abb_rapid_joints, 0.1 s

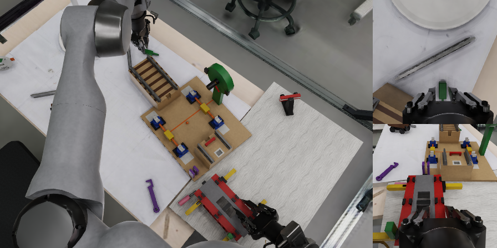R joints -72 62 14 118 -14 -27 -67, 294 13 53, 11 76 -64, 99 -15 0, 30. L joints 147 53 -28 -35 95 16 -58, 523 583 23, 2 -6 -100, 93 36 -1, 25. Camera 91 35 1016, 29 24 -93, 64 -77 0
T_ROB_R: MoveAbsJ [-71.9,62.3,14.1,118.5,-14.0,-27.0,-66.8], vmax, fine, tool0;
T_ROB_R: g_MoveTo 29.5;
T_ROB_L: MoveAbsJ [147.4,53.4,-28.1,-34.8,94.9,16.2,-58.5], vmax, fine, tool0;
T_ROB_L: g_MoveTo 24.5;

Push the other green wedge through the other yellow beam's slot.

T_ROB_R: g_MoveTo 19.1;
T_ROB_L: MoveAbsJ [148.6,53.5,-28.6,-33.9,94.5,16.3,-58.2], vmax, fine, tool0;
T_ROB_L: g_MoveTo 24.3;
